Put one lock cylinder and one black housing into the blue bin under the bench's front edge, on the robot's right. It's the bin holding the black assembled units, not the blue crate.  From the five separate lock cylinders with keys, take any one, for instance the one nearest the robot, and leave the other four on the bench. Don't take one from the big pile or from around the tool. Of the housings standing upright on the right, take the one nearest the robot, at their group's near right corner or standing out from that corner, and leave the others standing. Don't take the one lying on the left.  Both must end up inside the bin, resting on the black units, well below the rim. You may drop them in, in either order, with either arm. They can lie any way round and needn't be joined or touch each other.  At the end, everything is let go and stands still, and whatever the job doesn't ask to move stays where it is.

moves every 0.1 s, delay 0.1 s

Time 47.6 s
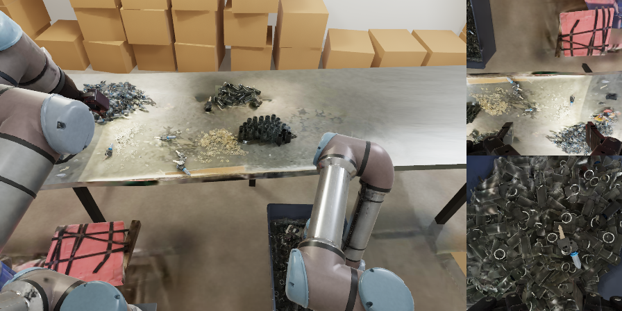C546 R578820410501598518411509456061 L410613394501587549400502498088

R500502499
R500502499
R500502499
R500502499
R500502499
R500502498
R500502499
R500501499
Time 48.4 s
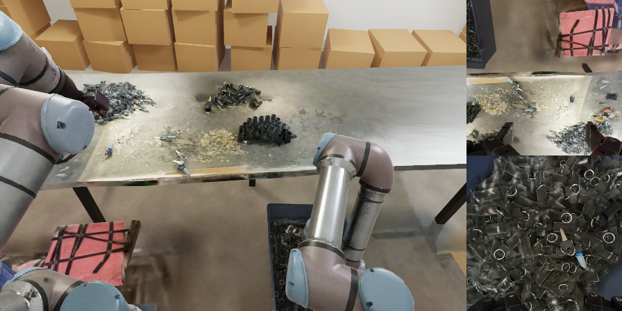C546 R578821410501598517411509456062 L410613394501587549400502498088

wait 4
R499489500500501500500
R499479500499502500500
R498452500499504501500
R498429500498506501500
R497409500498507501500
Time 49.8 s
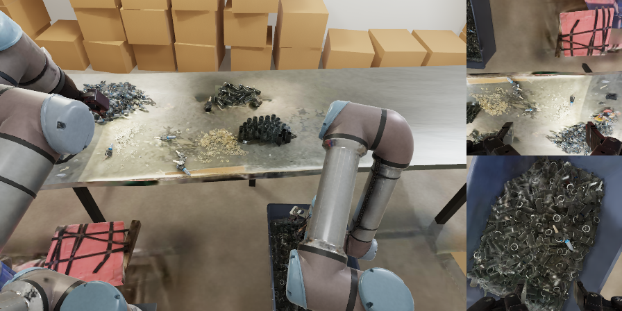C546 R577782410501599513406506466062 L410613394501587549400502498088

R495383497497510501500
R495383496497510501500
R495383497497510501500
R495383497497509501500
R492383503497509501505
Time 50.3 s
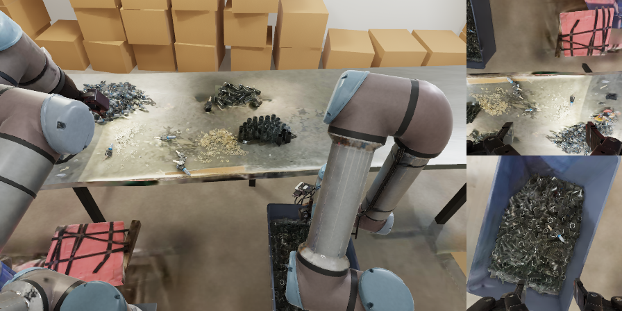C546 R576747410501599510403504476062 L410613394501587549400502498088

R490384509497509501505
R485388522497510500505
R481391533497510500505
R475402550497510500500
R470412564497510501500
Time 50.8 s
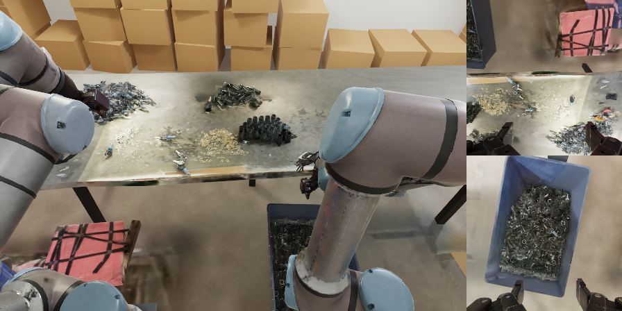C546 R572711418501600506401502486067 L410613394501587549400502498088

R464430578497509501500
R461446589498509501500
R458465596497509501500
R456480602497509501500
R456492602497509501500
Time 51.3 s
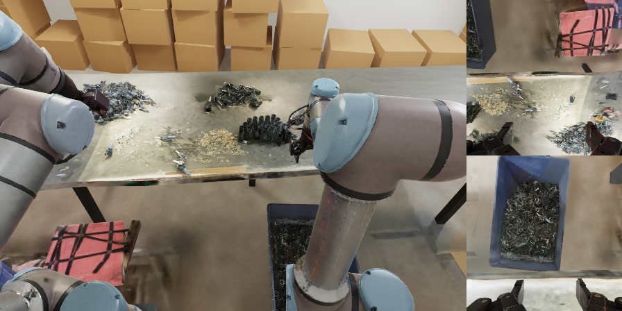C546 R562696442501600503400501495067 L410613394501587549400502498088

R457500601497509501500
R461504590497508501500
R465506580498508501500
R473506561498506501500
R479505545499504500500
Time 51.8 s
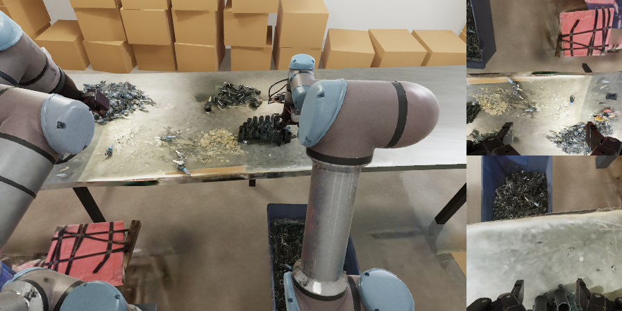C546 R550697471500600500400500504067 L410613394501587549400502498088

R486503528
R491502516
R495501508
R497500504
R499500502
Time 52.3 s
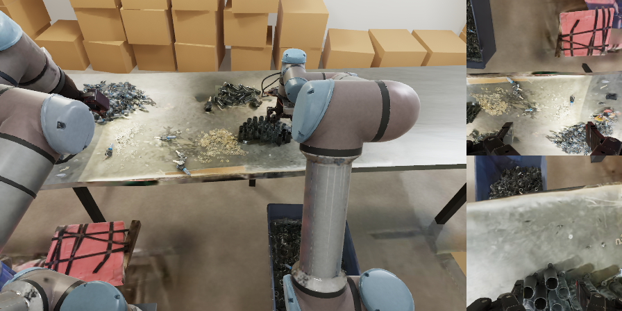C546 R547697477500600500400500506067 L410613394501587549400502498088

hold
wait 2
R500499498
R500499498
R500499498
hold
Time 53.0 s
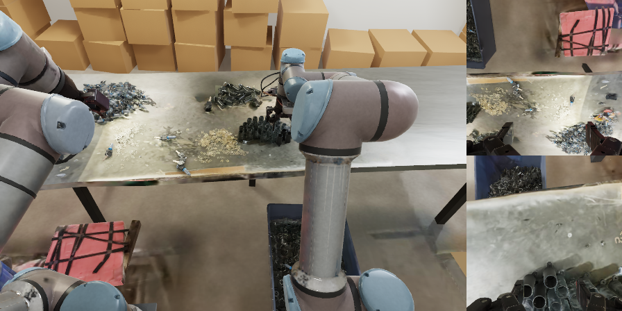C546 R547698477500600500400500506067 L410613394501587549400502498088

hold
hold
hold
hold
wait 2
R500502501500498500464
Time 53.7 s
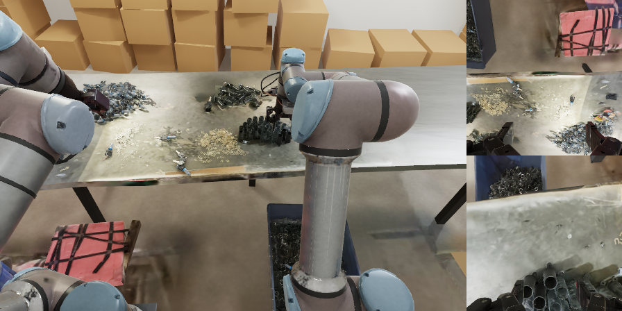C546 R547697477500600500400500505067 L410613394501587549400502498088

R500502501500496500464
R500505502500489500464
R500508502500483500490
R500511502500477500472
R499512502500472500487
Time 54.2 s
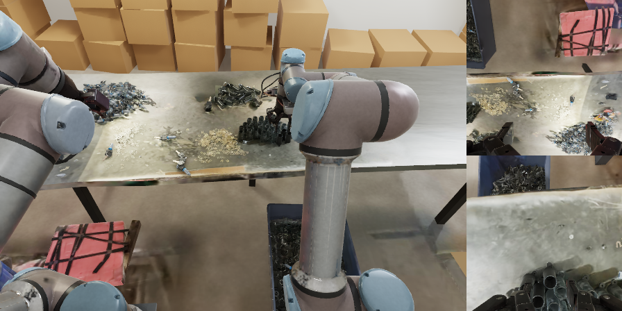C546 R547698477500600500400500495030 L410613394501587549400502498088

R499513501499471500500
R499513501499472500500
R499513500499477500500
R499513500499481500500
R500513500500487500500
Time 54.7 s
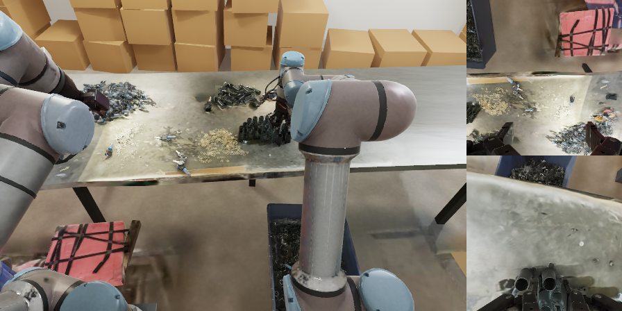C546 R547701478500600500406500467031 L410613394501587549400502498088

R500515500500492500500
R500515500500496500500
R500515499
R500515499
R500515499
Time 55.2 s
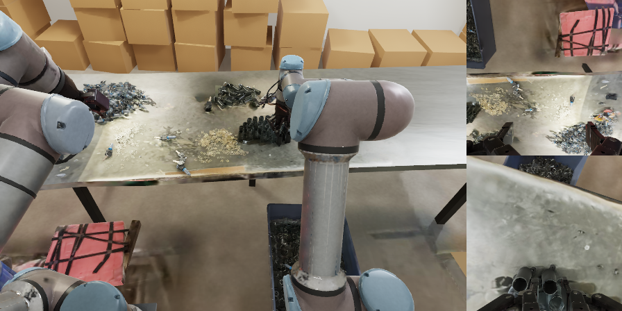C546 R547704478500600500407500462031 L410613394501587549400502498088

R500515499
R500515499
R500513499
R500512499
R500510499
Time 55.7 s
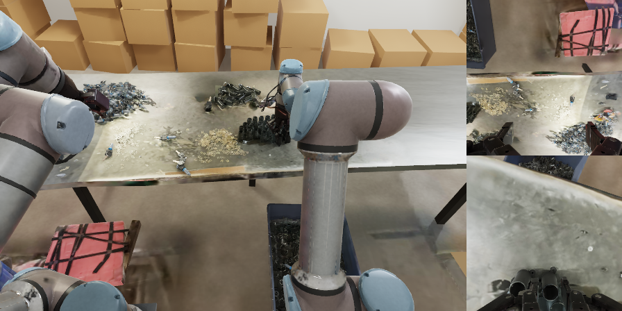C546 R547708478500600501408500462031 L410613394501587549400502498088

R500508499
R500506499499500500469
R500504499499500500469
R500503499499500500469
R500503499
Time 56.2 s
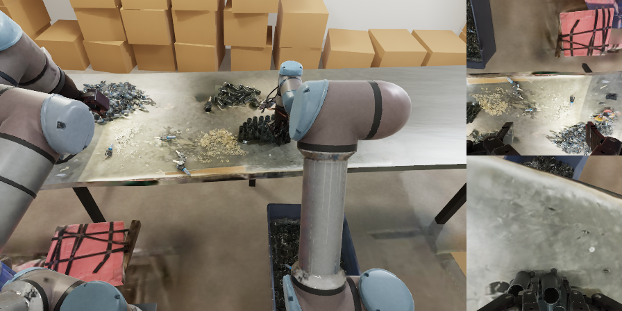C546 R547709478500600500408500462024 L410613394501587549400502498088

R500502500499500500476
R500502500500500500480
R500502500500500500480
R500502499500500500480
R500502500
R500502499
R500502499
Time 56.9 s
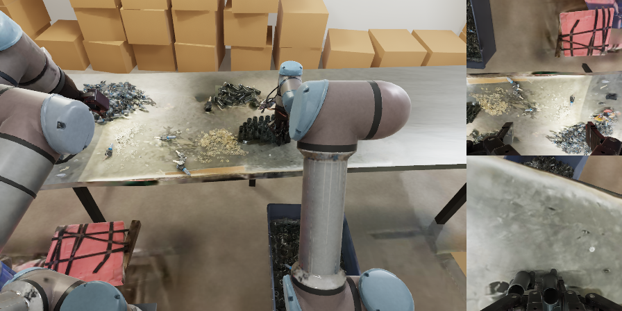C546 R547709478500600500408500462020 L410613394501587549400502498088

R500502499
R500492499
R500481499
R500465499
R500451500
R500453500
R500459500
R500471500
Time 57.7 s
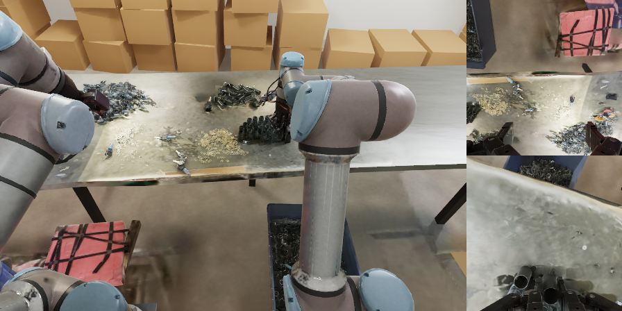C546 R547698478500600500408500462020 L410613394501587549400502498088

R500482500
R500490500
R500495500
R500497500
hold
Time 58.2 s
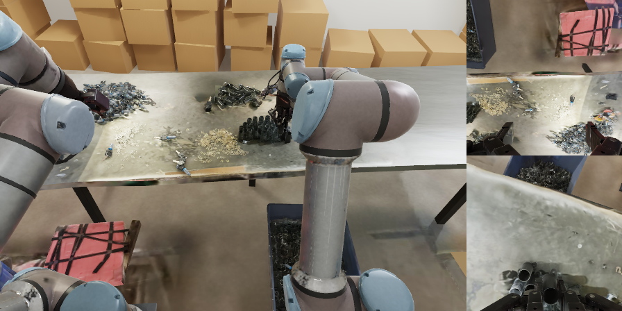C546 R547694478500600500408500462020 L410613394501587549400502498088

hold
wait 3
R506501491
R512502481
R527503458
R540503438
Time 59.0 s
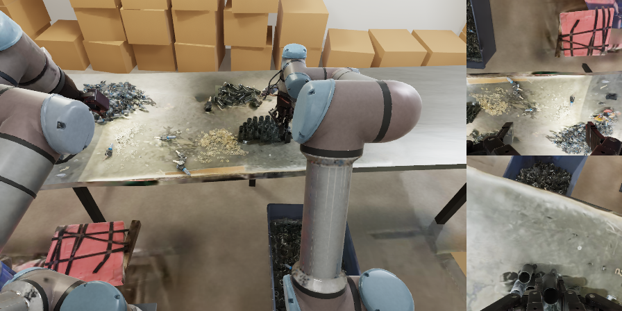C546 R550693473500600500408500462020 L410613394501587549400502498088

R551503421
R558504410
R562504403
R563505400
R564507398
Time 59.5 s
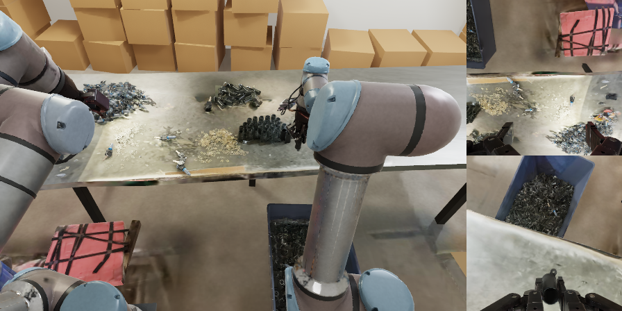C546 R567694447500600500408500462020 L410613394501587549400502498088

R564510398
R563519400
R562528402
R559544408
R556558414
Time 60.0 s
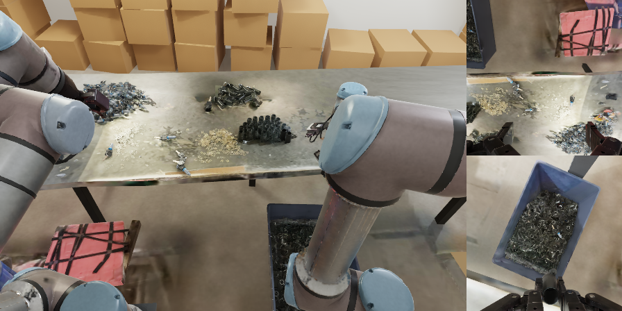C546 R585699420500600500408500462020 L410613394501587549400502498088

R548575427
R541588439501500500490
R531600455502500500490
R523609467503500500490
R515614481504500500490
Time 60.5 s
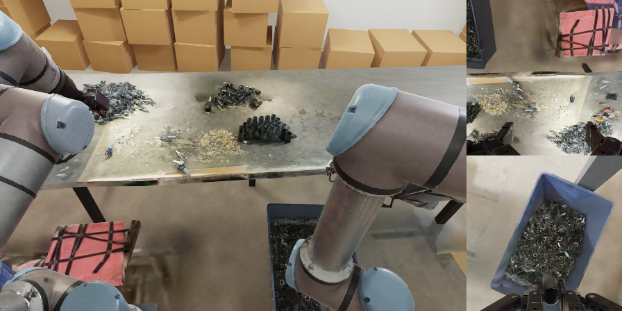C546 R598724402500600501408501462020 L410613394501587549400502498088

R508617490505500500490
R504618497505500500490
R501619501506500500490
R499620503506500500490
R499620505506500500490
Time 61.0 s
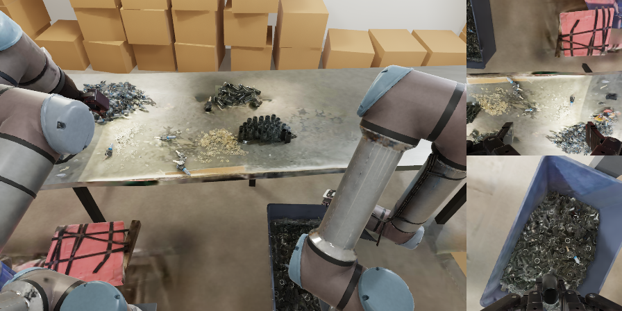C546 R601763402500600508408503462021 L410613394501587549400502498088

R498621506506500499490
R498621506505500499490
R498620505505500499490
R497618505505500500490
R497605504505500500490
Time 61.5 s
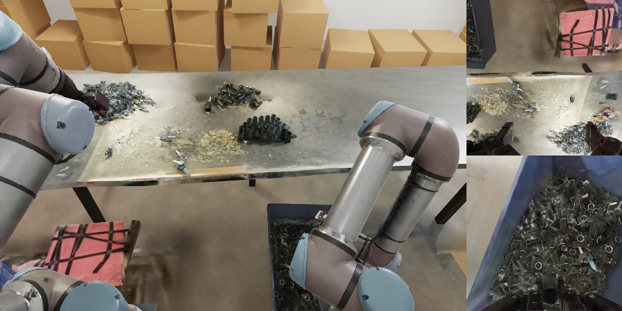C546 R601795404501599513408506462021 L410613394501587549400502498088

R497594504504500500490
R498572502503500500490
R498554501
R498535500501500500540
R499521499501500500540
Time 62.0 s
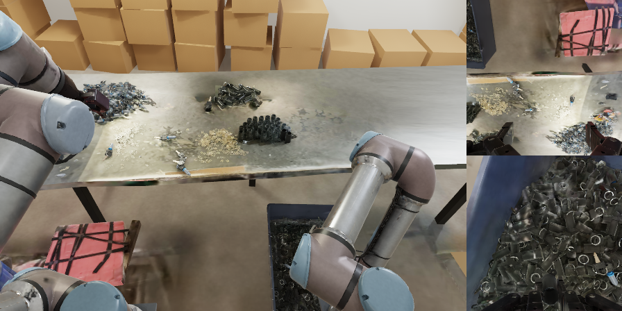C546 R601818406501599517408508462021 L410613394501587549400502498088

R499511499501500500540
R499506498500500500540
R499503498500500500540
R499502498500500501524
R499502498500500501509
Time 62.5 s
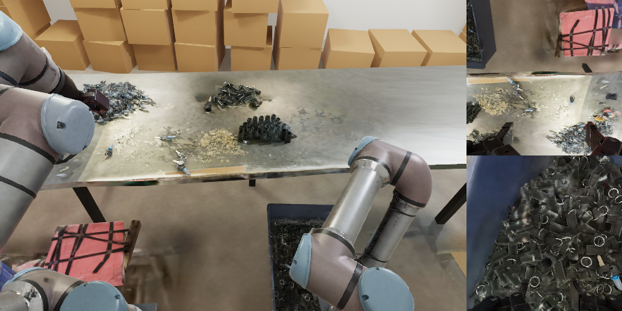C546 R601821406501598517408508462061 L410613394501587549400502498088

R499501498
R499501498
R499501498
R499501498
R498501498
R498501498
R498501498
R499501498
R499501498
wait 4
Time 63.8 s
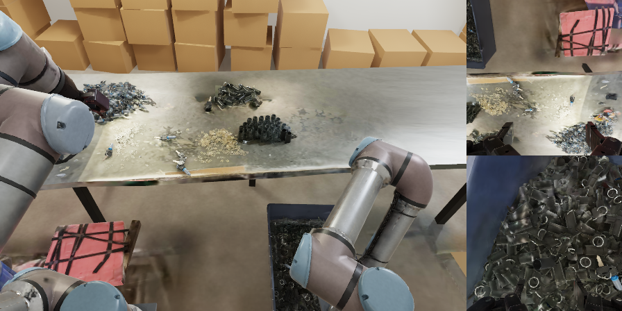C546 R601821405500599517408507462062 L410613394501587549400502498088

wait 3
R500491501
R500481501
R500457501
R501435502
R501420502
R500411501
R500416501
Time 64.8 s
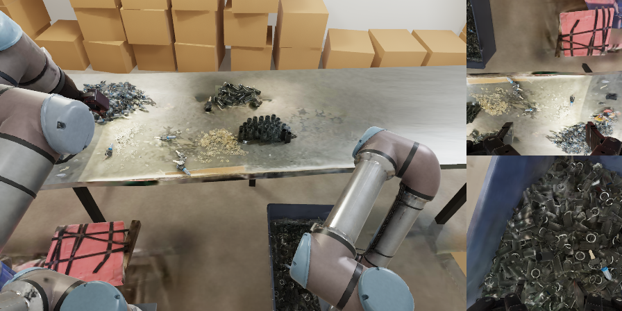C546 R601802405500599517408507462062 L410613394501587549400502498088

R500424500
R500441500
R500455500
R500471500
R500483501
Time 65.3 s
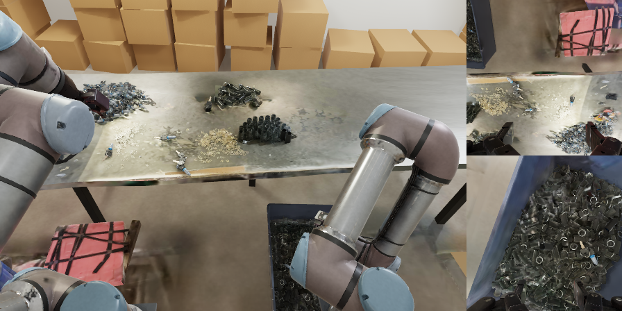C546 R601785405500599517408507462062 L410613394501587549400502498088

R500491501
R500495501
R500497501
R500498501
hold
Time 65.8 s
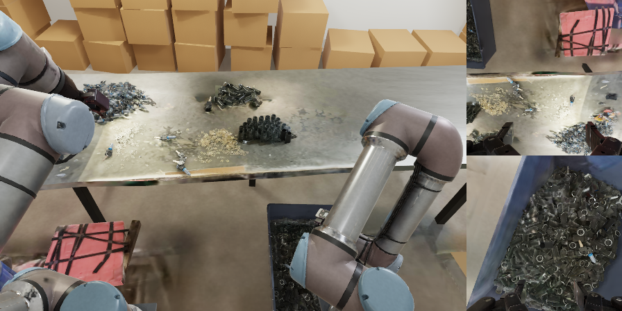C546 R601784405500599517408507462062 L410613394501587549400502498088

hold
hold
hold
hold
hold
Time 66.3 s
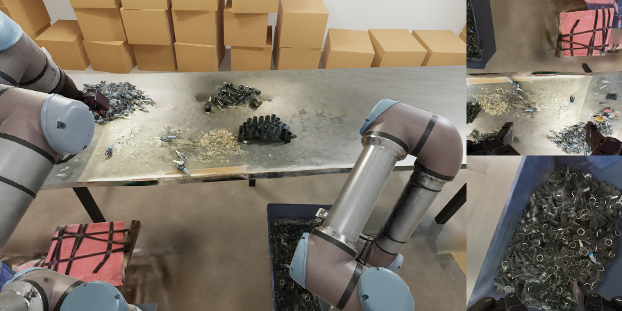C546 R601783405501598517408507462062 L410613394501587549400502498088

hold
hold
hold
hold
hold
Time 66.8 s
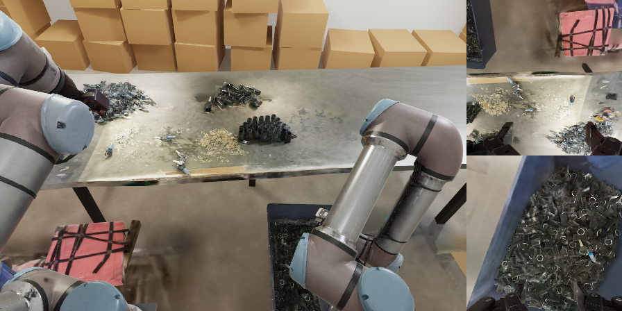C546 R601783405501598517408507462062 L410613394501587549400502498088

done
